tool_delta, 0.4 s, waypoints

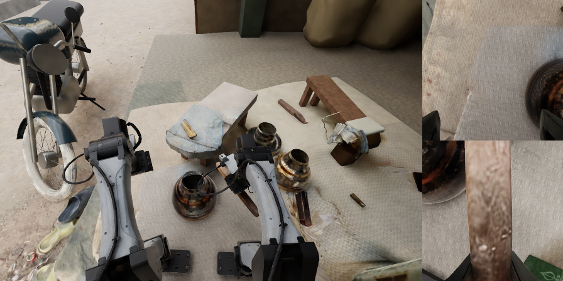R 98 623 336, -11 98 18, 83 -1 55, 25. L -260 537 352, -18 91 38, 93 3 36, 79. Camera 802, 0 74 67, 100 -1 0

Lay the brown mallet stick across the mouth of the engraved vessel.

R560425491507498477489 L500500500500500500501
